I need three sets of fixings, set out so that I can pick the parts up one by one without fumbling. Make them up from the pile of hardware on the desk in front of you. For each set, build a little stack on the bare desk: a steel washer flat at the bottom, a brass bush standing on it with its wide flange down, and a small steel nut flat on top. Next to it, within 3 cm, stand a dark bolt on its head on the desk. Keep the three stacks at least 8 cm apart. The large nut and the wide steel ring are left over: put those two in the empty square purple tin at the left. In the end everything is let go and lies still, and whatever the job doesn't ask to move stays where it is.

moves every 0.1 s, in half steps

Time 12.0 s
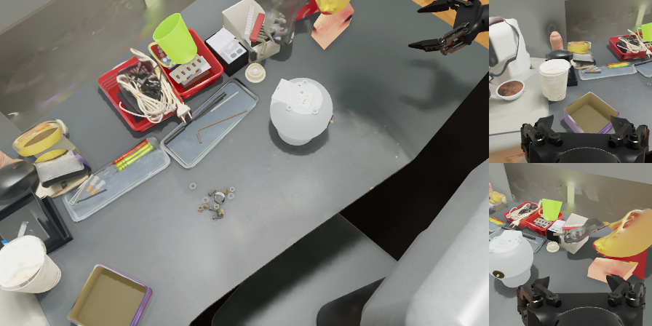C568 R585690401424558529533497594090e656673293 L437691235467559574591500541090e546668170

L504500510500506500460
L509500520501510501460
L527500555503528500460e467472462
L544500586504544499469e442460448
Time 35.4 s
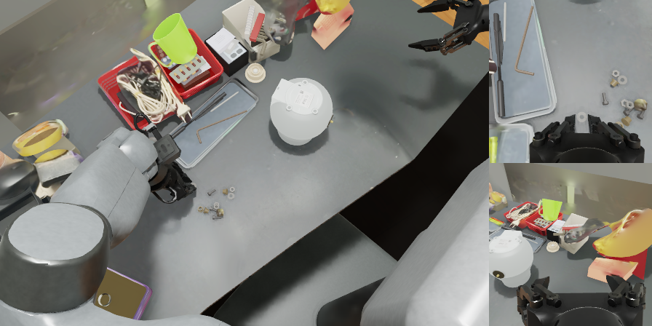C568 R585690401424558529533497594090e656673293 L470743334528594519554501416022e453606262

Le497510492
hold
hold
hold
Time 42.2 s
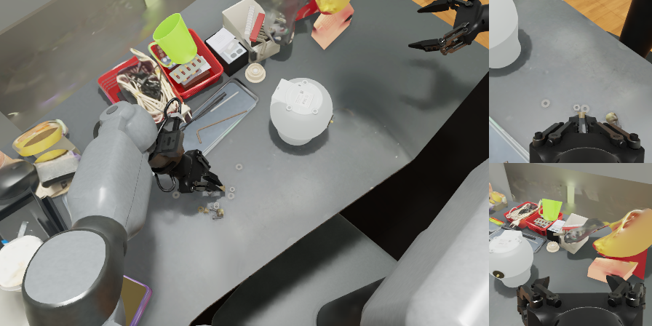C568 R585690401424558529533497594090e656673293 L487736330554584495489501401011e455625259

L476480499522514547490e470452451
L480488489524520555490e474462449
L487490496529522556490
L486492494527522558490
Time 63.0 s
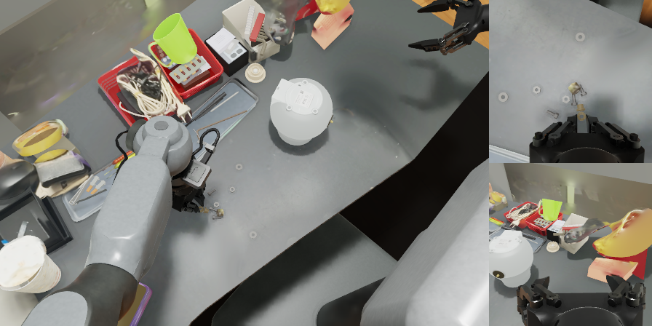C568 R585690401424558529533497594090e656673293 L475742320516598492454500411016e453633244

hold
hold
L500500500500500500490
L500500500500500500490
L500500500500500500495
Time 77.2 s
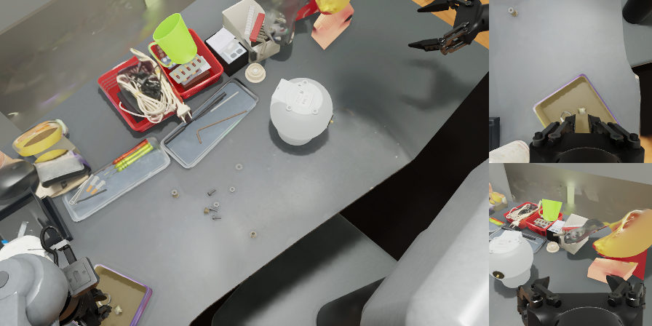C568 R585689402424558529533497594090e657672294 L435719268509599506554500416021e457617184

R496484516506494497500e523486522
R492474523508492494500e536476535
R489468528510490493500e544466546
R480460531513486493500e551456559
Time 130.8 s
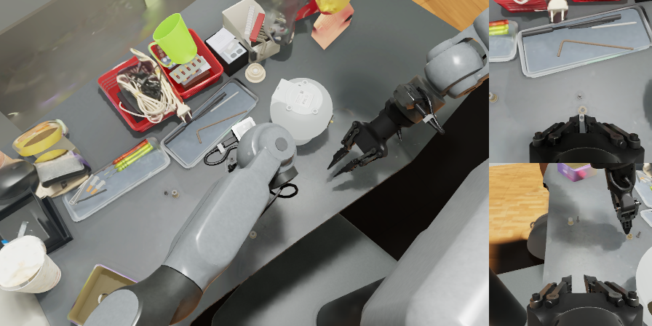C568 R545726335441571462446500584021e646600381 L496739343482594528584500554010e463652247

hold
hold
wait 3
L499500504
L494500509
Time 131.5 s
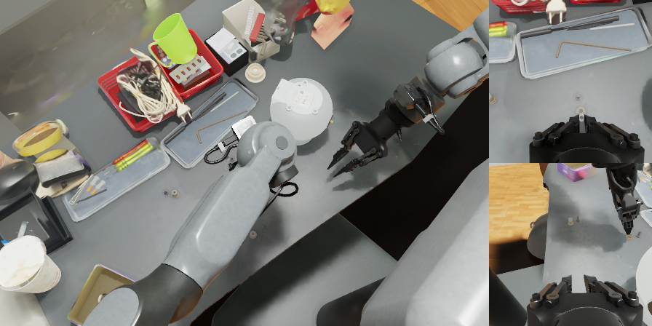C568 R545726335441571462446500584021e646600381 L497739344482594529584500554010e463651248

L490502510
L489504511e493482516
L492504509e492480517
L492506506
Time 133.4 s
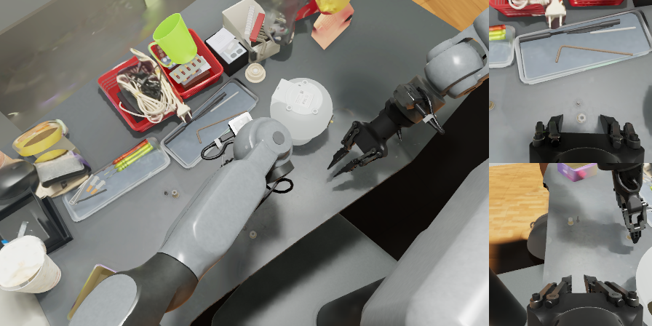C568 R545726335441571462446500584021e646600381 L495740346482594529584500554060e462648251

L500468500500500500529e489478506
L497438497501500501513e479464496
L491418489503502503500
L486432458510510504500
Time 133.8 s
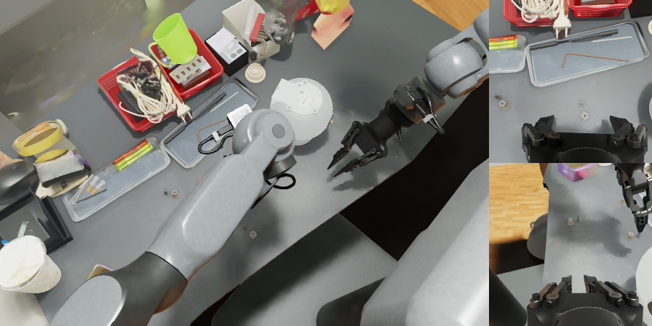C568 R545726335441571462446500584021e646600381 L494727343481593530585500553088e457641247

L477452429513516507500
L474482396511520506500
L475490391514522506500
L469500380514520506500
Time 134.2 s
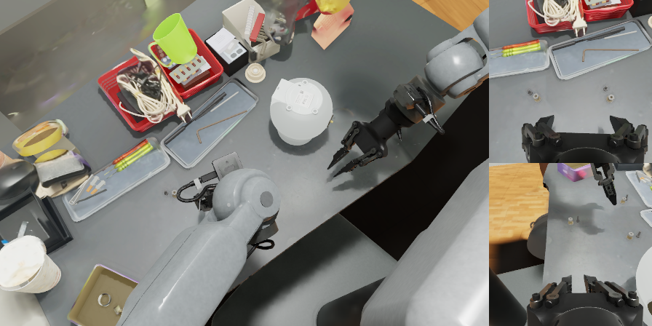C568 R545726335441571462446500584021e646600381 L487723327480589541590500543088e451635225

L475500380514522506500
L474502379513522504500
L475502380514522503500
L469502380514520503500
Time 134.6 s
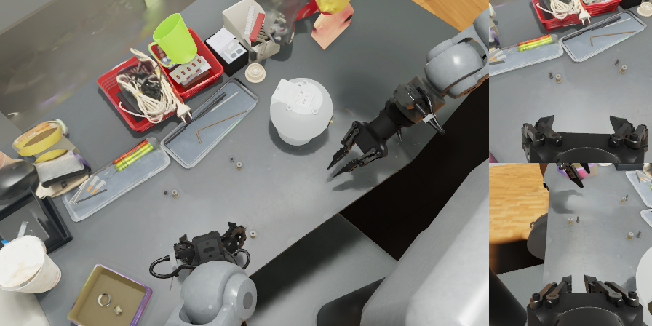C568 R545726335441571462446500584021e646600381 L479723301485582556597500525088e457621188

L469504380513518501500
L465502381514518503500e580430371
L464504380514518503500e583432391
L460504387511516503500
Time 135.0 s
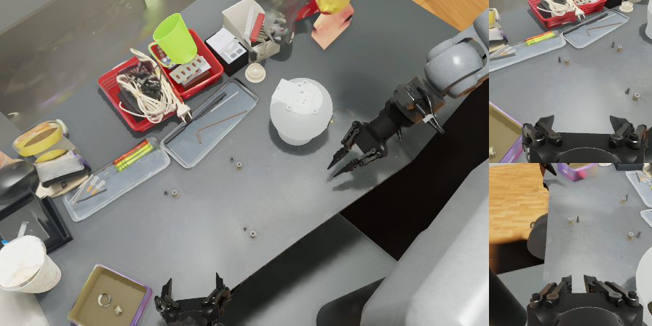C568 R545726335441571462446500584021e646600381 L473722279493574567599499511088e471608164

L460504398511514503500
L471504435507508501500
L484508459501502501500
L497500489
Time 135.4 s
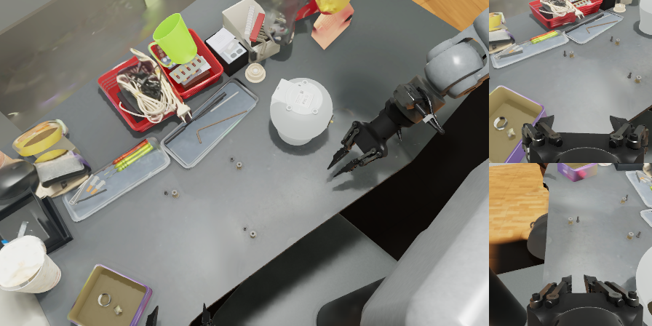C568 R545726335441571462446500584021e646600381 L468722268496571571600500505088e477601158

L499504490
hold
hold
hold
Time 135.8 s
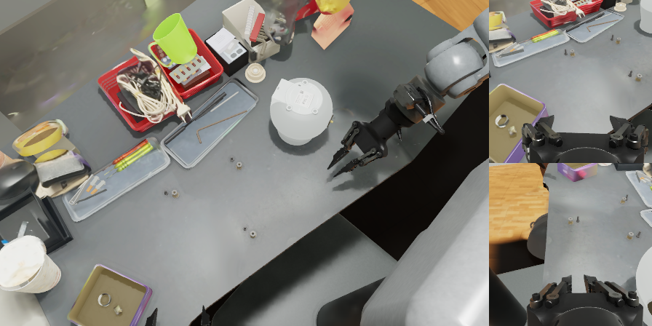C568 R545726335441571462446500584021e646600381 L468723267496571571600500505088e477601158

hold
hold
hold
hold
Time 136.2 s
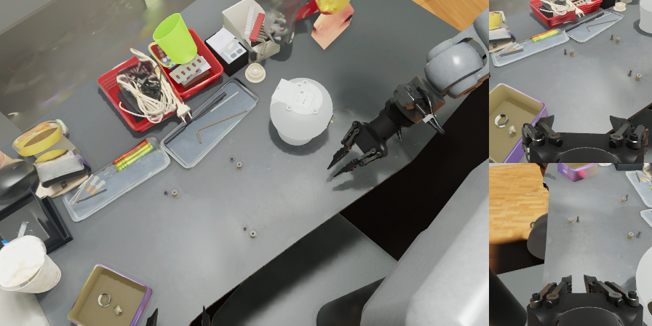C568 R545726335441571462446500584021e646600381 L468723267496571571600500505088e477601158

hold
hold
hold
hold
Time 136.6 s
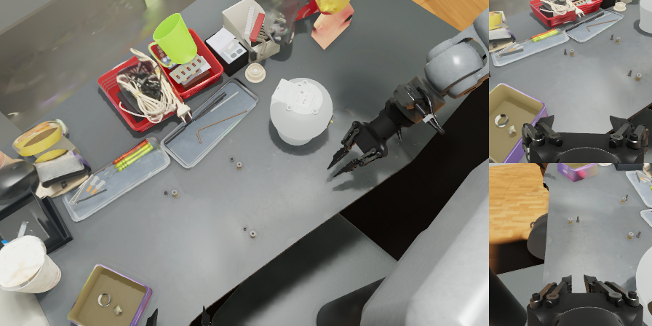C568 R545726335441571462446500584021e646600381 L468723267496571571600500505088e477601158

done
